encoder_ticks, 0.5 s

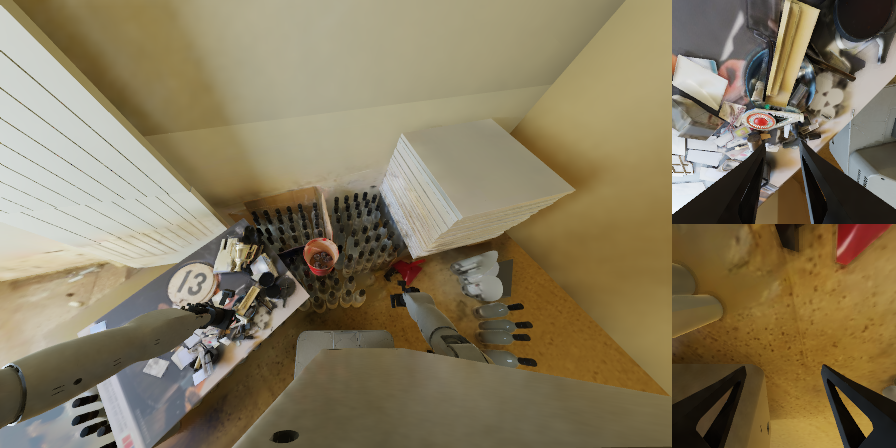R joints -5 -8 3 29 -2 -34 8, 323 -319 -153, 0 1 -100, 0 -100 -1, 89. L joints 9 78 -73 -93 79 26 -8, 228 502 109, 4 -5 -100, -21 -98 4, 38. Torso joints -382. Base. Camera 162 62 1002, 51 -1 -86, -1 -100 1
1989,1953,2081,2383,2021,1656,2134,89,2155,2930,1216,992,2951,2342,1959,38,-382,0,0,2048

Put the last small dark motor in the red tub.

1989,1953,2081,2383,2021,1656,2134,89,2129,2948,1205,1031,3003,2313,1959,39,-382,0,0,2048
